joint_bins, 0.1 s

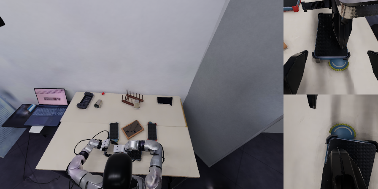R joints -90 -26 80 -2 64 54 20, 235 52 46, -5 41 -91, 100 5 -3, 0. L joints -50 66 -62 23 -53 -21 -73, 256 103 83, -11 -90 -42, -99 12 1, 82. Camera -101 -68 1036, 70 -3 -71, -2 -100 2

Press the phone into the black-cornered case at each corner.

128 128 128 128 128 128 128 0 128 128 128 128 128 128 128 255
